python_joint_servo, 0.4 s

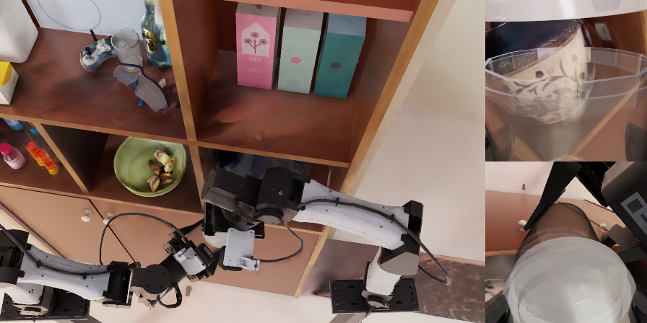R joints 75 95 106 -77 -2 -106, 91 -40 260, 7 40 -91, -4 92 40, 76. L joints -94 90 39 37 -48 11, 99 -8 179, 70 -69 -16, -69 -62 -37, 75. Camera -243 -73 1215, 45 -1 -89, -2 -100 0
right.servo_j([1.306, 1.661, 1.847, -1.338, -0.038, -1.850])
right.gripper.move(0.076)
left.servo_j([-1.636, 1.568, 0.675, 0.650, -0.843, 0.199])
left.gripper.move(0.075)

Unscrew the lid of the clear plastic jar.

right.servo_j([1.306, 1.655, 1.818, -1.332, -0.035, -1.844])
right.gripper.move(0.036)
left.servo_j([-1.632, 1.564, 0.690, 0.651, -0.822, 0.187])
left.gripper.move(0.035)
